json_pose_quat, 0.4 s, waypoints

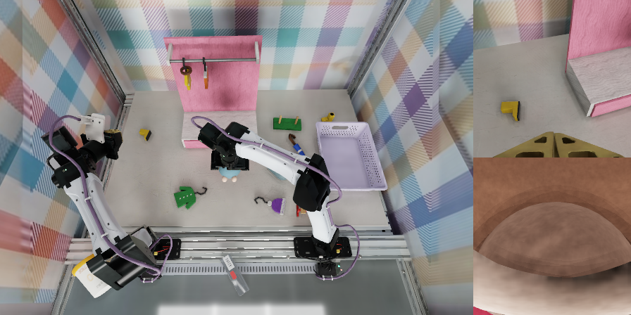R 259 24 158, 20 2 -98, -1 -100 -2, 76. L 299 375 313, 87 -24 -42, -26 -96 1, 0. Camera -161 1 954, 50 0 -87, -1 -100 -1
{"right": {"position": [0.259, 0.024, 0.158], "rotation": [0.010, -0.995, 0.007, -0.100], "gripper": 0.076}, "left": {"position": [0.299, 0.375, 0.313], "rotation": [0.076, 0.836, -0.109, 0.532], "gripper": 0.000}}

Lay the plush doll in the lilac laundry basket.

{"right": {"position": [0.278, -0.159, 0.175], "rotation": [-0.003, -0.995, 0.006, -0.101], "gripper": 0.035}, "left": {"rotation": [0.077, 0.836, -0.109, 0.532]}}
